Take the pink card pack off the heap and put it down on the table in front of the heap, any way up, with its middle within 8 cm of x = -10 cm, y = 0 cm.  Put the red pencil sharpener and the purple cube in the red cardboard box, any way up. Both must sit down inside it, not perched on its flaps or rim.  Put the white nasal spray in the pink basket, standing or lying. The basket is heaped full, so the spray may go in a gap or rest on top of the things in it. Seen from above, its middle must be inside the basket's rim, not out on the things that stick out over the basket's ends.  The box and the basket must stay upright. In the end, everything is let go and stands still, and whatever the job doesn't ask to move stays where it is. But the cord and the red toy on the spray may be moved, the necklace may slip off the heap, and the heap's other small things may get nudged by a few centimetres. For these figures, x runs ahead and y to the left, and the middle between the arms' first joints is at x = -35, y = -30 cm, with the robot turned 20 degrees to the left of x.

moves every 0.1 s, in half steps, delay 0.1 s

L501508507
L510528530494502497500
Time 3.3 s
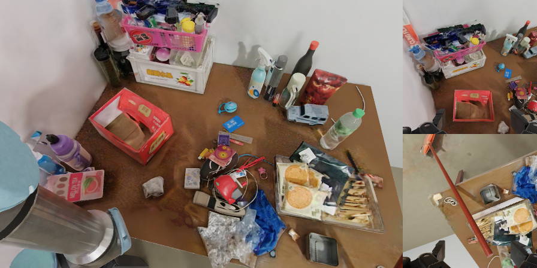C559 R598596226527589538420499561088 L413522358528589537582498443087

L526562559487502496500
L551606596479504496500
L586660630470506496500
L632716653463506497500
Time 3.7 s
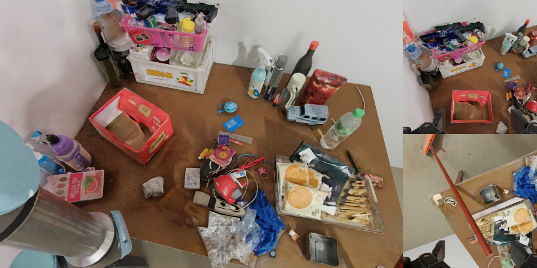C559 R598596226527589538420499561088 L417531366530590532582493443087

L618682622470506499500
L662726621467506502500
L628672581476504502500
L679726575470506504500
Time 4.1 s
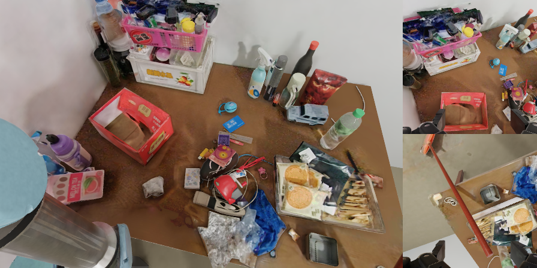C559 R598596226527589538420499561088 L433555382531593518580485442087

L642678550477504506500
L698740536472506509500
L657688520477504509500
L712752496475506514500
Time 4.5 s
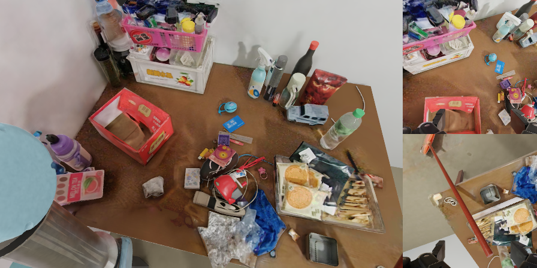C559 R598596226527589538420499561088 L452580389529595507579480442087

L667698488480504511500
L713758452477506517500
L665700452483504514500
L702752410480504520500
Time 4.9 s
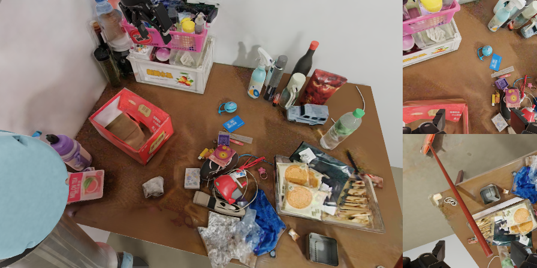C559 R598596226527589538420499561088 L472603388524597499579480442087

L652694423485504516500
L677738377483504520500
L632680400487504516500
L645714359489504520500
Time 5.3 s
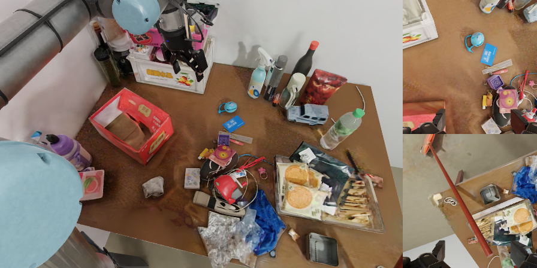C559 R598596226527589538420499561088 L496633376516598491580481442087

L605662388493504516500
L611684357493504518500
L604688341494504520500
L580648368496504516500
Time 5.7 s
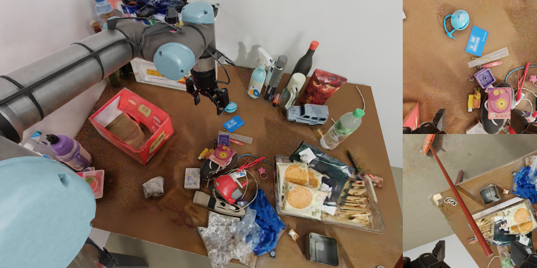C559 R598596226527589538420499561088 L510654361509599487580485442087

L567636372496504516500
L546602399497504511500
L531572429497502509500
L518544456
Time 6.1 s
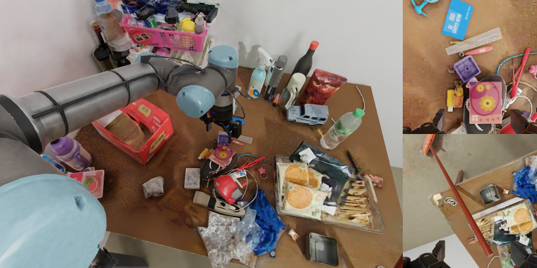C559 R598596226527589538420499561088 L518669346503599486580489441087

L510524476
L504512487
L501506493
L500504497
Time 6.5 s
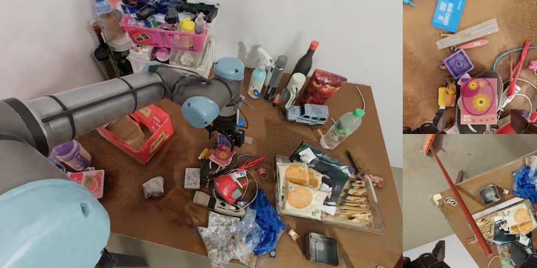C559 R598596226527589538420499561088 L519672343502599485580490441087

hold
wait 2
L503514497
L506522494
L507530493
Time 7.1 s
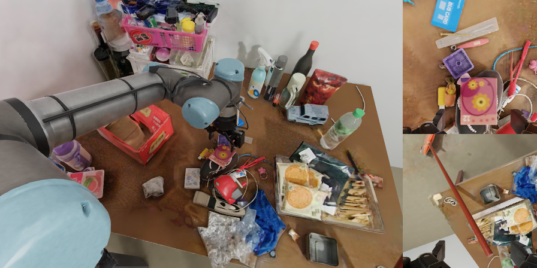C559 R598596226527589538420499561088 L519673343502599485580490441087

L507532493
L506532491
L504532493
L504530493
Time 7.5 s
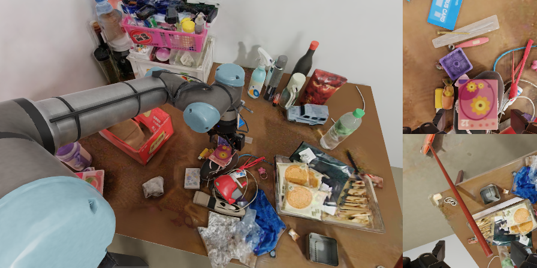C559 R598596226527589538420499561088 L520677342502599485580490441087

L504528493
L503524494
L504522496
L503518497
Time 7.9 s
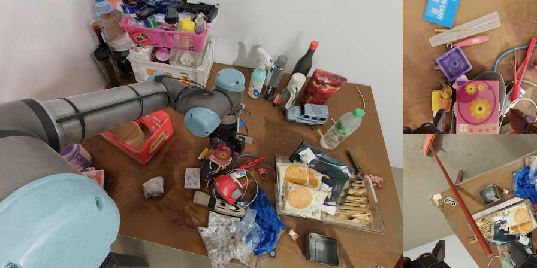C559 R598596226527589538420499561088 L520680342502599485580490441087

L503516497
L503516497
L501514496
L501514496
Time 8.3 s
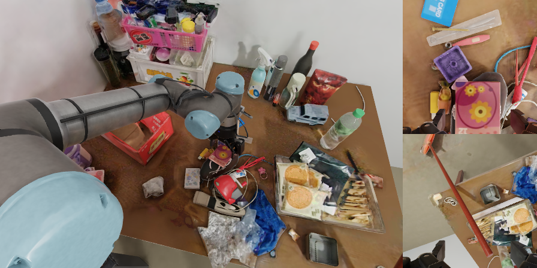C559 R598596226527589538420499561088 L520682341502599485580490441087

L501512496
L501510499
L501510499
L501508499
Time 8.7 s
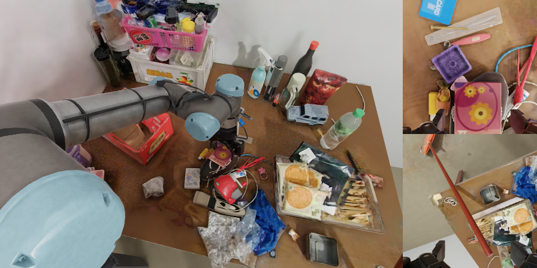C559 R598596226527589538420499561088 L520684341502599485580490441087

L501508499
L501508499
L501508499
L500508497
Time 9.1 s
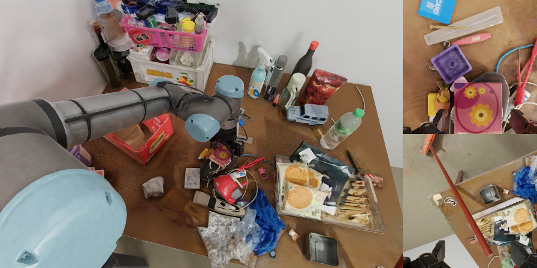C559 R598596226527589538420499561088 L520685341502599485580490441087

L500508497
L500508497
L501508499
L501508499
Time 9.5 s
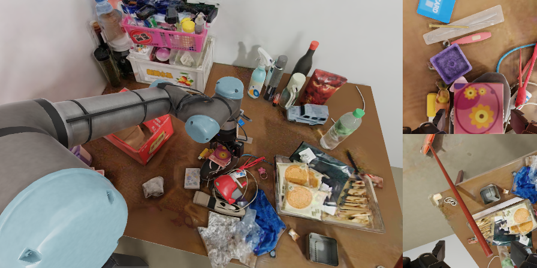C559 R598596226527589538420499561088 L520686341502599485580490441087

L501506499
L501504499
hold
hold
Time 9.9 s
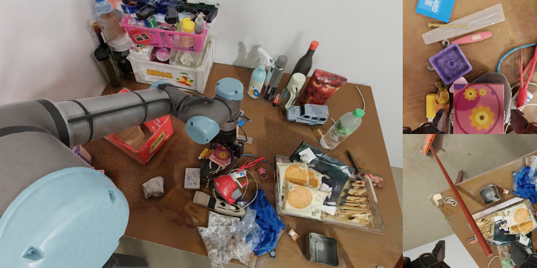C559 R598596226527589538420499561088 L520687341502599485580490441087

hold
hold
L500498500500500500460
L500498500500500500460
L500498500500500500460
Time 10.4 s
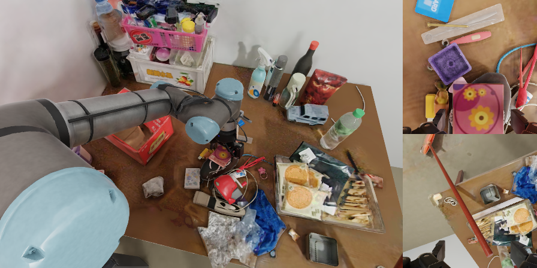C559 R598596226527589538420499561088 L520687340502599485580490441087

hold
L500496500500500500460
L500496500500500500460
L500484500500500500460
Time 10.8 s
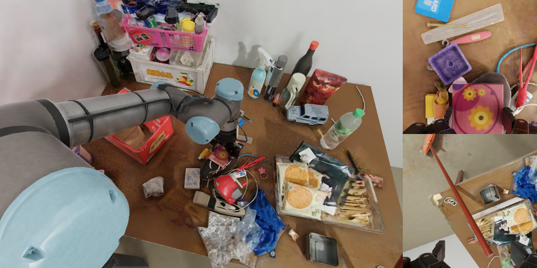C559 R598596226527589538420499561088 L520687340502599485580490441067

L500472500500500500460
L501462501
L501454501
L501452501
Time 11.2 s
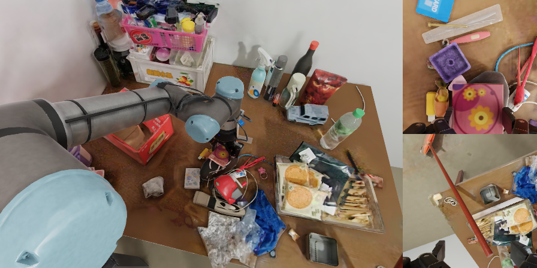C559 R598596226527589538420499561088 L520685340501599485580490441067

L501450501
L500450503
L500448503
L500448503
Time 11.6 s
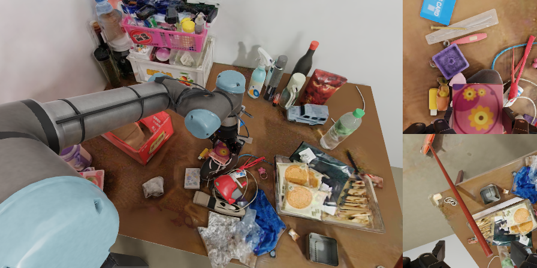C559 R598596226527589538420499561088 L520679340501599485580490441067

L500446503
L500458503
L501470501
L501482501
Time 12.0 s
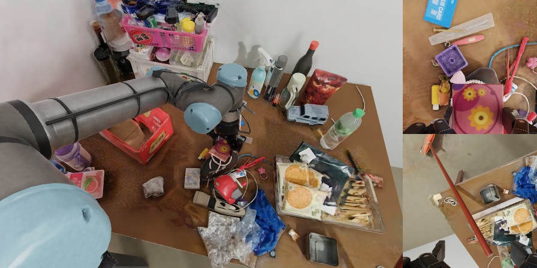C559 R598596226527589538420499561088 L520674340501599485580490441067

L501488501
L500492503
L500494503
L500496503
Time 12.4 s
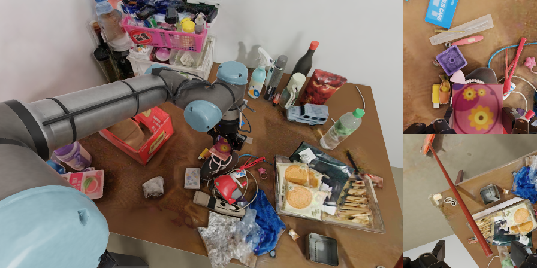C559 R598596226527589538420499561088 L520672340502599485580490441067

L500496503
L500496503
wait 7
L493500490
L474496472501496501490
L446490441504492501490
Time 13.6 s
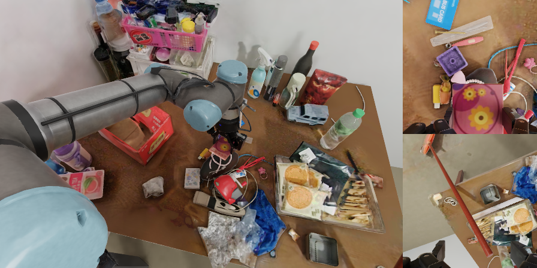C559 R598596226527589538420499561088 L520671340502599485580490441067

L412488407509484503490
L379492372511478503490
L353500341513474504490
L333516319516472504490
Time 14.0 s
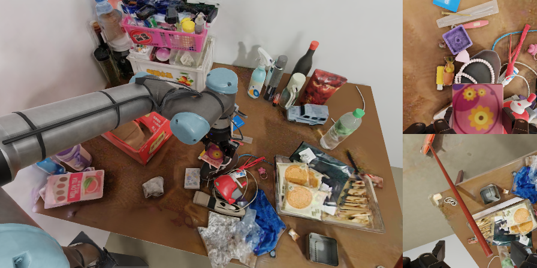C559 R598596226527589538420499561088 L509670328501599489584493446067

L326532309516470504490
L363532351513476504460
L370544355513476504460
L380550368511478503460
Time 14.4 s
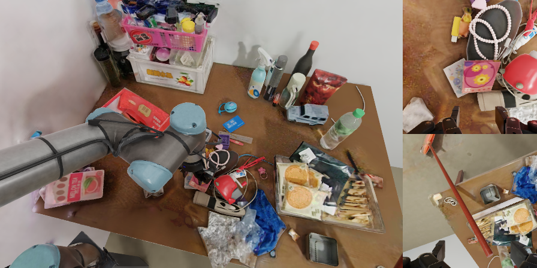C559 R598596226527589538420499561088 L492672310501600494589497454049

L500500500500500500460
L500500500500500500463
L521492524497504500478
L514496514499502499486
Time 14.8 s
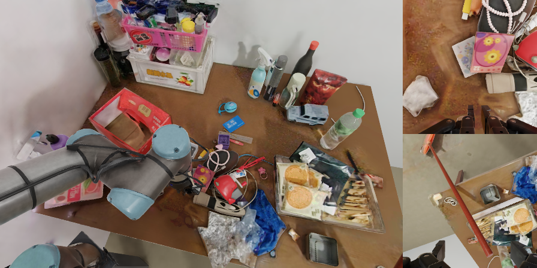C559 R598596226527589538420499561088 L486674303500600497591498458011

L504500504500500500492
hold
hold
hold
